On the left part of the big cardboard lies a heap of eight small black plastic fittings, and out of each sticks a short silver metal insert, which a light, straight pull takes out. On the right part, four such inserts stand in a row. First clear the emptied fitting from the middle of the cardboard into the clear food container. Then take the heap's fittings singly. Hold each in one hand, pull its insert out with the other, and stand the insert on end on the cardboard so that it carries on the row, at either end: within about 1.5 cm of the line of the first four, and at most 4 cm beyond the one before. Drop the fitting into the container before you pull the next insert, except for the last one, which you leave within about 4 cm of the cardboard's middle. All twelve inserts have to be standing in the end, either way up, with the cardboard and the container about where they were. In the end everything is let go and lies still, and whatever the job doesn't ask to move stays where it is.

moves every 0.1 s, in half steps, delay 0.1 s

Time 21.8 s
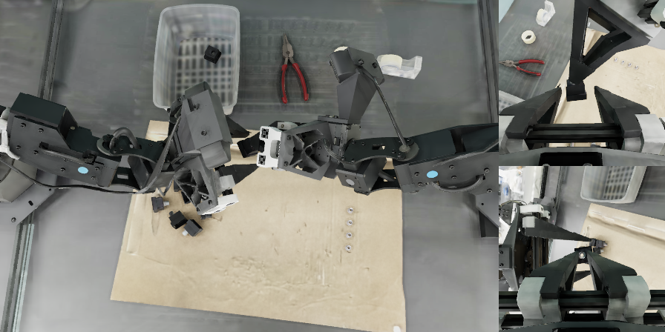C576 R497643296426559533566572521007 L497650294573564523530501404043

L504494505
L503494501
L503494501
L503494501498500501460
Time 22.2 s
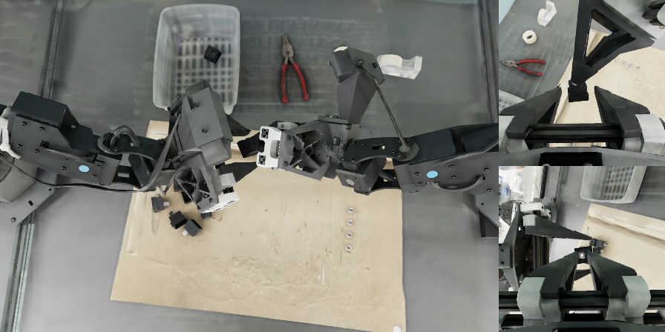C576 R497643296426559533566572521007 L497650295573564524530501405043

L502494499498500501460
L503496501500500500471
L502498499502500499478
L502498499502500499478
